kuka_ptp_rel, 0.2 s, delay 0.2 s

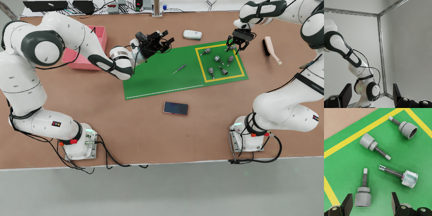R joints -28 32 27 -108 -4 115 -152, 526 -509 85, -37 18 -91, 44 90 0, 61. L joints -15 31 -27 -124 -136 87 81, 423 -46 366, 14 -83 54, -9 54 84, 64. Camera -174 26 1018, 31 -2 -95, -4 -100 1

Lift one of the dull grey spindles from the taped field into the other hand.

R: PTP_REL {A1 0.48, A2 0.56, A3 3.16, A4 -0.85, A5 -2.82, A6 0.09, A7 -0.08}
R: GRIP(59.7)
L: GRIP(64.4)
